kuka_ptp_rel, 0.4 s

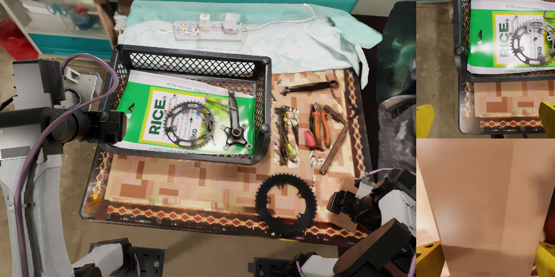R joints -42 90 46 -46 0 -20, 177 -388 12, 1 0 -100, -38 -92 0, 75. L joints 13 77 98 -82 6 12, 277 273 306, 49 0 -87, -2 -100 -1, 94. Camera 27 19 868, 38 1 -92, 8 -100 2

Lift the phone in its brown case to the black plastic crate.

R: PTP_REL {A1 0.05, A2 0.00, A3 0.22, A4 -0.18, A5 0.00, A6 -0.20}
R: GRIP(60.2)
